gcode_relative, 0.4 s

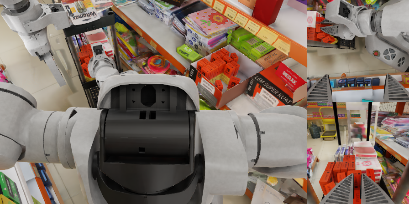R 593 256 145, 84 34 -43, 37 -93 -1, 14. L 357 317 307, 16 1 -99, -86 -50 -14, 119. Camera -203 -15 840, 63 3 -78, 3 -100 -2

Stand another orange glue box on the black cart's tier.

T1 G91 G1 X0.1 Y0.0 Z-8.2 A0.0 B0.0 C0.0 S12.1
